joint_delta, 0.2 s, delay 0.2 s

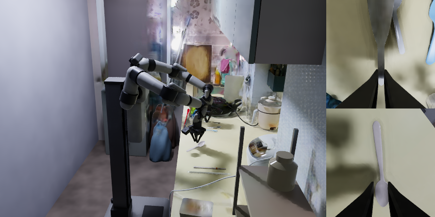R joints -74 31 -84 -90 -74 -63 -25, 422 -78 52, 0 0 -100, -65 76 0, 20. L joints -69 38 -77 -62 79 64 -8, 503 286 40, 0 -1 -100, -32 -95 1, 8. Torso joints 609. Base. Camera 375 -1774 882, -9 93 -34, 100 10 0

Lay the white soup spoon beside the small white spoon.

R500500500500500500500501 L537485529563708492695492 B500500500
